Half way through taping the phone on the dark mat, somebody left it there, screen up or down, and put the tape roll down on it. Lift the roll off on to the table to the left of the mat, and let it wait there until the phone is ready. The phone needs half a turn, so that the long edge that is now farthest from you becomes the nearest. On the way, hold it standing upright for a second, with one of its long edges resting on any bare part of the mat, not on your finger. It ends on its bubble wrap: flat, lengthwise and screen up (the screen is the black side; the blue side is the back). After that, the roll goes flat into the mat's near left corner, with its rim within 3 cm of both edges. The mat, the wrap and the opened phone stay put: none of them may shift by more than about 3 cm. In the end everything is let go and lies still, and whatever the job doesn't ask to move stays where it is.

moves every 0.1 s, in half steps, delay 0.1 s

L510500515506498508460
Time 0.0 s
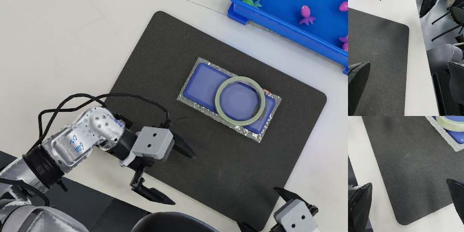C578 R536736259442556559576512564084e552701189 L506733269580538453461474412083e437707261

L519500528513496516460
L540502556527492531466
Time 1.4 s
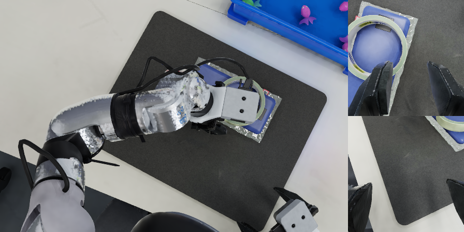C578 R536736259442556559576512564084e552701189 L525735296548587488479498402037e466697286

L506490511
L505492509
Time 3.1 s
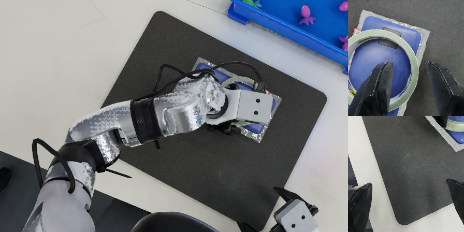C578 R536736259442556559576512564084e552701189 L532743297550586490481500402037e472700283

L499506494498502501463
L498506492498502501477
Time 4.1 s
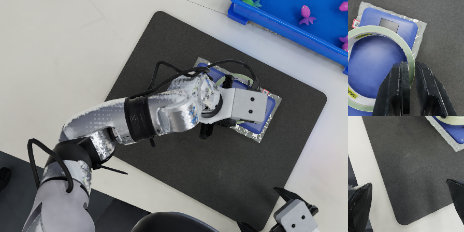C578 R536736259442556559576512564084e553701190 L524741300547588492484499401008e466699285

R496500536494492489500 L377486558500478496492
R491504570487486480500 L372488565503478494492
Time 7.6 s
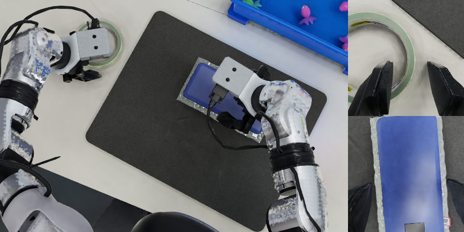C578 R527745308460588524552501585084e543691254 L467750325549587506516498401037e440694279

R499522503 L509492504
R503514501 L506492503
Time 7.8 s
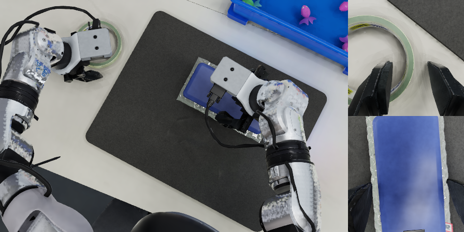C578 R526747309460588524552500585084e542691255 L468750325550587506515499401037e440695279

R503506501 L504488503
L501480502
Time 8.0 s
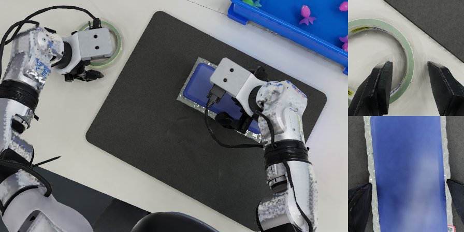C578 R527748309460589524553500585084e541691255 L468749325550586507515499401037e440694279

L498472501
R502502499502500499460 L498468501
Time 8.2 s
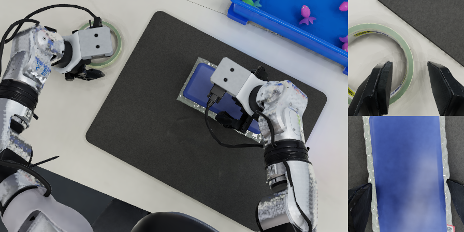C578 R527748309460589524553500585084e541691256 L468747325550586507515499401037e439694279

R502502499502500499460 L500464500
R500502500500500500460 L506464495496500497500
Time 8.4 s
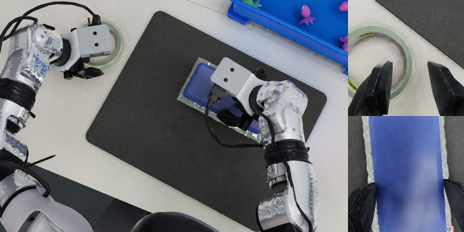C578 R527748309461588525553500585075e541691255 L468744325550586507515499401037e438692279

R500502500499500498460 L512462489495502496500
R501486497500500500460 L525462478493502490500
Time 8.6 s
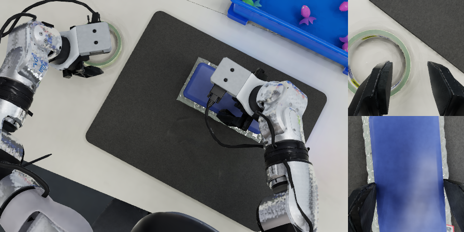C578 R527748309461589525553500585075e541691255 L469741324552586505514497401037e437691278

R499468494 L533460469493502486500
R494456488517492493490 L547460460489504479500
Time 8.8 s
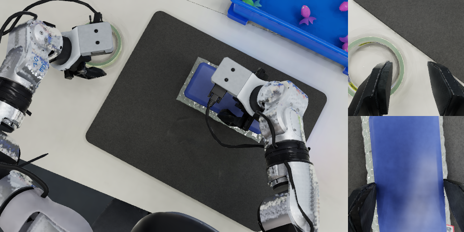C578 R528746308462589525554499584075e544692254 L472738321554584502513494401037e435691278

R486450482533484490490 L553458454488504477500
R483454475550476483490 L556456452485506476500
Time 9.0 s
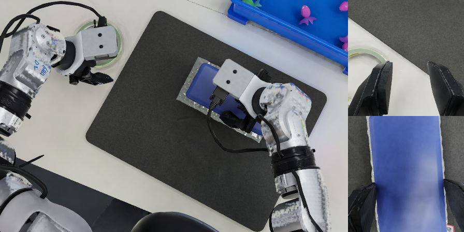C578 R528744306464588530551492586075e549694249 L476735317560580498511490401037e434691276

R477452478562472481490 L557456450485506476500
R477454478569468477490 L558456451486506473500
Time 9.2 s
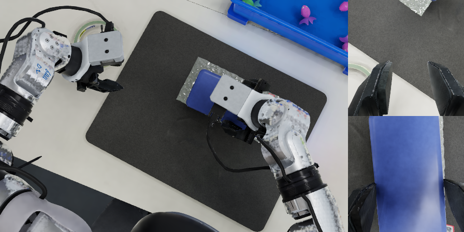C578 R527742303466585540543476587075e554698242 L481732313565575494508485402037e434691275

R480452479574468477490 L556460448484504474500
R478450480574466477490 L559460449484504474500
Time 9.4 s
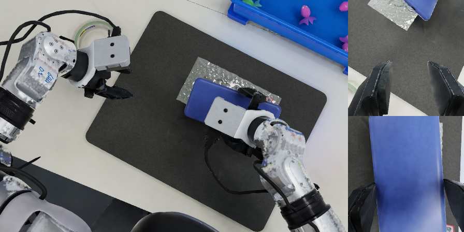C578 R527739300468578553533457584075e557700235 L486728309571570489505479402037e433692275

R480450479575468479490 L559460449485504476500
R479448477575468479490 L554462452485506476500
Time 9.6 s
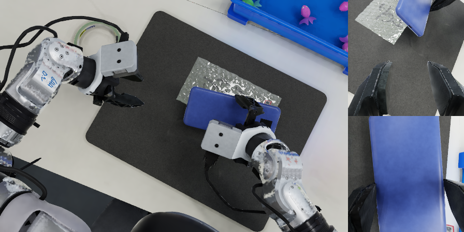C578 R526737298467569565522439576075e560701227 L491725304576564485502475403037e434693274

R480450474574468477490 L548464454486504478500
R478452475570470479490 L539472462489504483500
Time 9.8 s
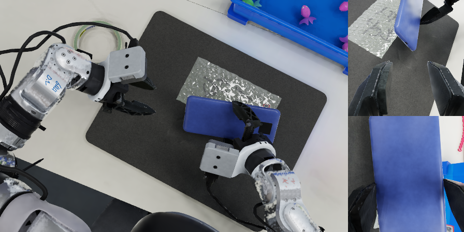C578 R525734295466557575511424563075e562701221 L496722300579558481498471404037e434694274

R479456477564470480490 L532476467491502487500
R484466483549478486490 L521486480493502490500
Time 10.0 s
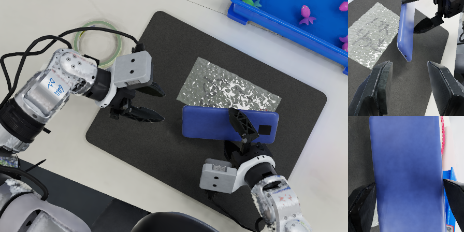C578 R524731293463545581501413549075e563700217 L499720297581554479496468405037e435696273

R489474488536484490490 L515488485496502493500
R495486494519494497490 L506494495
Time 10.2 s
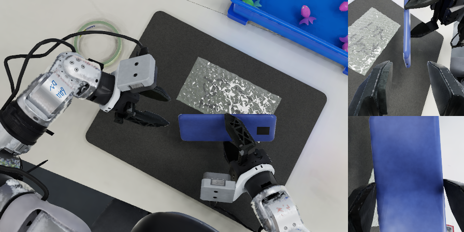C578 R523729292459536584496408538075e563700215 L500719296583552477495467406037e435696273

R499492498509498500490 L505496497
R500494500 L503498501
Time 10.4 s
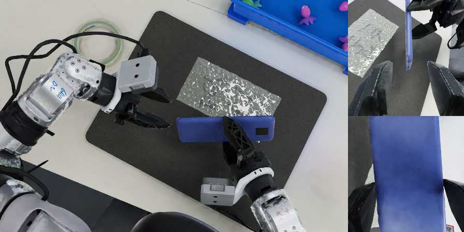C578 R523729291458535584495407536075e563699215 L500719295583551477494467406037e435696273

R500494500
R501494502
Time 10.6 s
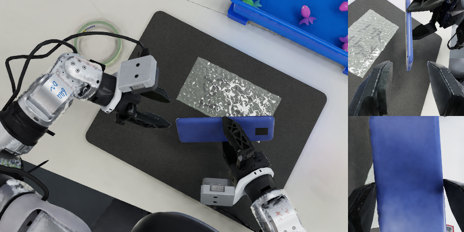C578 R522729291458535584495407536075e563699215 L501719296583551477494467406037e435696273

R501494502
R501494502
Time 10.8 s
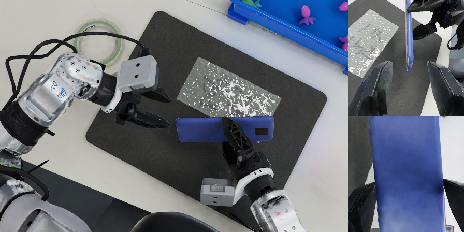C578 R522729291458534584495407536075e563700215 L501719296583551477494467406037e435696273

R501496502
R501496502
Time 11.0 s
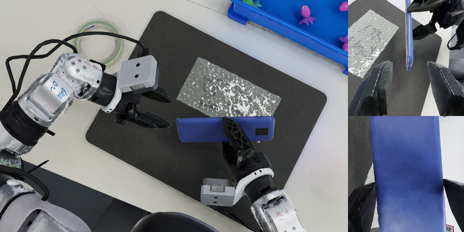C578 R523728291458534584495407535075e563700214 L501719296583551477494467406037e435696273

hold
hold
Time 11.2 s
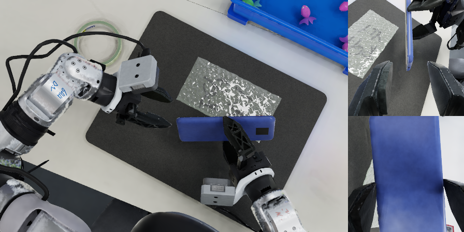C578 R523728291458533585495406535075e563700214 L501719296583551477494467406037e435696273

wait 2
L519510492
L536522488
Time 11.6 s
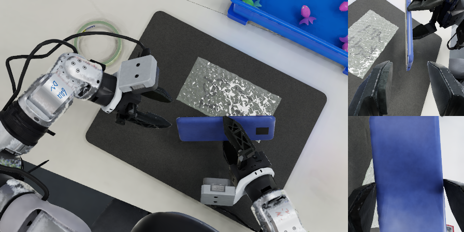C578 R523728291458533585495406535075e563700214 L501719296583551478495467406037e436697273

L560538477
L567550474
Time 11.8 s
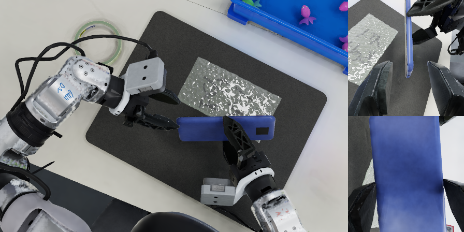C578 R523728291458533585495406535075e563700214 L507721294584549478494467406037e439700274

L559546476
L543540482
